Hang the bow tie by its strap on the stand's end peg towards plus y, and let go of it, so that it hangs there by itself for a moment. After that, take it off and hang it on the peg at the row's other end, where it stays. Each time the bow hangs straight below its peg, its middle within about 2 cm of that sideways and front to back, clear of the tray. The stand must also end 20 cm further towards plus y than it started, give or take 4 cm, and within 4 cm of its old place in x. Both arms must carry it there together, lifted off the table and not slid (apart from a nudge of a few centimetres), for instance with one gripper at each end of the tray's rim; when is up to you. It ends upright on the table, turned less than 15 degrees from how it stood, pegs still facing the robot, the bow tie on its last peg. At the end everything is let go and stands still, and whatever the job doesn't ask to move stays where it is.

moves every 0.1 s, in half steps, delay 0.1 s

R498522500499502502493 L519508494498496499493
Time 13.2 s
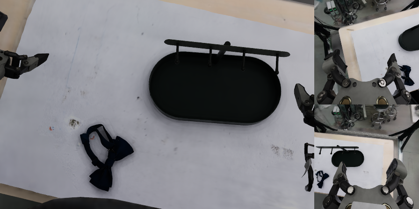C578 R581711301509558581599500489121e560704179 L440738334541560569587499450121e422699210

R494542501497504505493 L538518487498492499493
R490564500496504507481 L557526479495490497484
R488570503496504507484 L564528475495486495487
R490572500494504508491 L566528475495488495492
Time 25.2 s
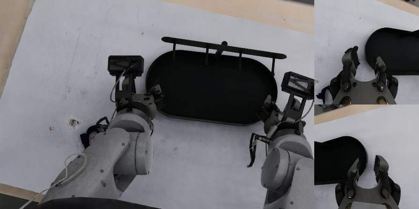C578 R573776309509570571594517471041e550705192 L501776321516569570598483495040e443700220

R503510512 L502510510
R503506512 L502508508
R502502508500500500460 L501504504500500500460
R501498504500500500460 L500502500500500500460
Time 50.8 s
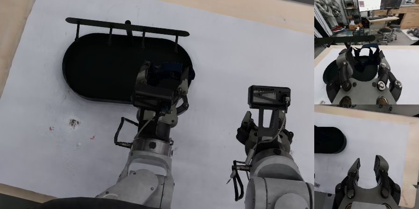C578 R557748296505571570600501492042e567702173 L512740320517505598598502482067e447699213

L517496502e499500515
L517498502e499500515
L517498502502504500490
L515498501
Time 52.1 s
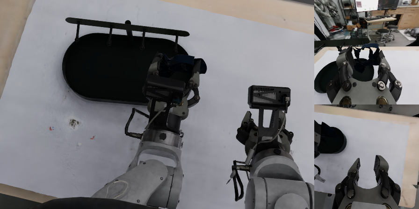C578 R557748296505571570600501492042e567702173 L517740326520505598598501480067e450699219

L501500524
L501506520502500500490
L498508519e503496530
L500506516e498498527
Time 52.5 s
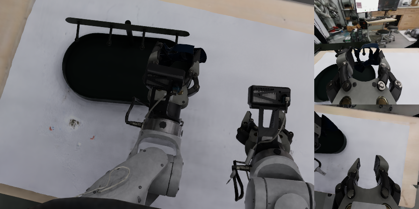C578 R557748296505571570600501492042e567702173 L517741331520504598598500480067e452698224

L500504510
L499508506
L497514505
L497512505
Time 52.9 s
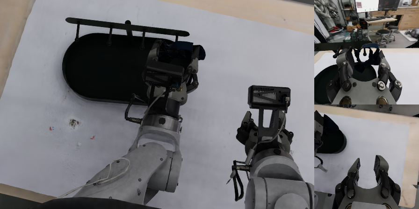C578 R557748296505571570600501492042e567702173 L517743332520503598598501479067e452697227

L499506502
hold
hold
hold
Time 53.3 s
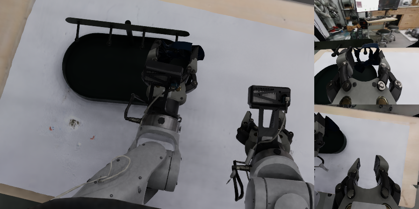C578 R557748296505571570600501492042e567702173 L517744332520503598598501480067e453697228

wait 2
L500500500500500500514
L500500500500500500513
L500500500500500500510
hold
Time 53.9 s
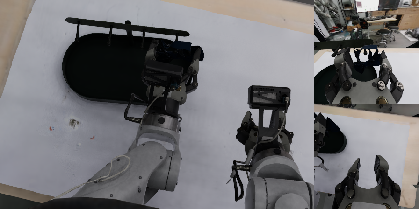C578 R557748296505571570600501492042e567702173 L517743332520503598598501480078e453697228

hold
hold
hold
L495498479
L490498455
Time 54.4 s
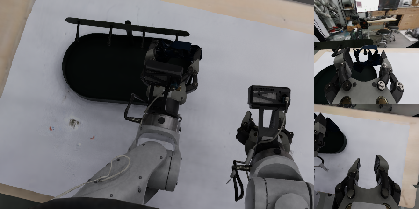C578 R557748296505571570600501492042e567702173 L517743332520503598598501480079e452697226

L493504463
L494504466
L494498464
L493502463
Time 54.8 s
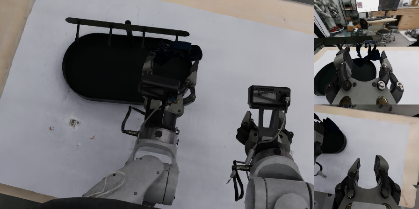C578 R557748296505571570600501492042e567702173 L515743324520503598598501480079e449699221

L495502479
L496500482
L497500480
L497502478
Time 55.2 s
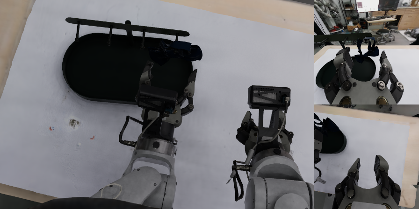C578 R557748296505571570600501492042e567702173 L514743320520503598598501480079e447699217

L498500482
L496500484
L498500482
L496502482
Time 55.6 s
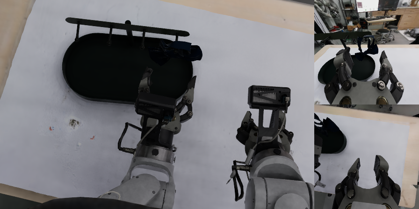C578 R557748296505571570600501492042e567702173 L514743317520503598598501480079e445700215

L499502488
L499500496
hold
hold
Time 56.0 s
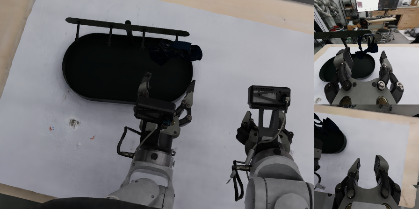C578 R557748296505571570600501492042e567702173 L513743316520504598598501480079e445700214

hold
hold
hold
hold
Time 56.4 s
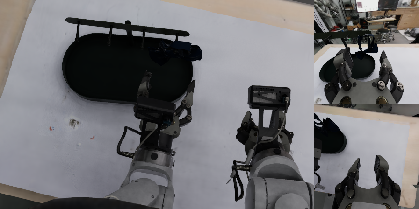C578 R557748296505571570600501492042e567702173 L513743316520503598598501480079e445700214

hold
hold
hold
hold
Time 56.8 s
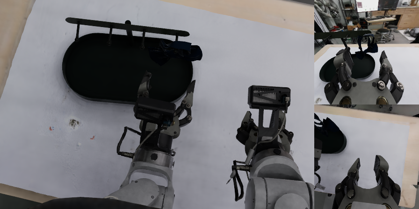C578 R557748296505571570600501492042e567702173 L513743315520503598598501480079e445700214

hold
hold
hold
hold
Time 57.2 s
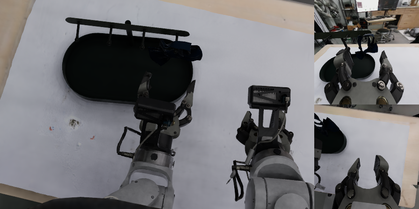C578 R557748296505571570600501492042e567702173 L513743315520503598598501480079e445700214

done
